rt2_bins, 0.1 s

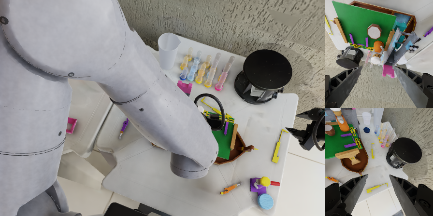R 447 -288 253, 37 40 -84, 89 -40 20, 50. L 371 2 273, 63 1 -78, -20 97 -14, 74. Camera 100 12 897, 37 13 -92, 34 -94 0

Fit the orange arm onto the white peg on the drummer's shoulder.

0 118 131 122 124 128 137 144 129 130 130 122 132 135 1
